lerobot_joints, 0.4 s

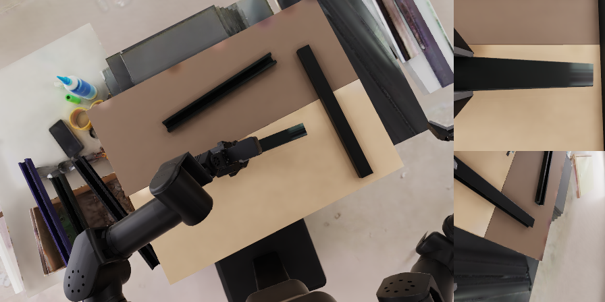R joints 6 -39 -52 -117 11 57 96, 360 -534 217, 71 41 -58, 50 -87 0, 107. L joints -70 27 -73 -109 43 69 -34, 413 -51 84, 1 -50 -87, -100 -2 0, 37. Camera 396 -24 919, 5 1 -100, -35 -94 -3
{"right_j1.pos": 6.1, "right_j2.pos": -38.8, "right_j3.pos": -51.8, "right_j4.pos": -116.6, "right_j5.pos": 10.6, "right_j6.pos": 56.7, "right_j7.pos": 96.1, "right_grip.pos": 100, "left_j1.pos": -69.8, "left_j2.pos": 26.6, "left_j3.pos": -73.4, "left_j4.pos": -108.9, "left_j5.pos": 43.1, "left_j6.pos": 69.4, "left_j7.pos": -33.8, "left_grip.pos": 35}

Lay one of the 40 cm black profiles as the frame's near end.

{"right_j1.pos": 6.1, "right_j2.pos": -38.8, "right_j3.pos": -51.8, "right_j4.pos": -116.6, "right_j5.pos": 10.6, "right_j6.pos": 56.7, "right_j7.pos": 96.1, "right_grip.pos": 100, "left_j1.pos": -71.2, "left_j2.pos": 26.5, "left_j3.pos": -72.1, "left_j4.pos": -109.6, "left_j5.pos": 44.1, "left_j6.pos": 70.9, "left_j7.pos": -34.4, "left_grip.pos": 0}
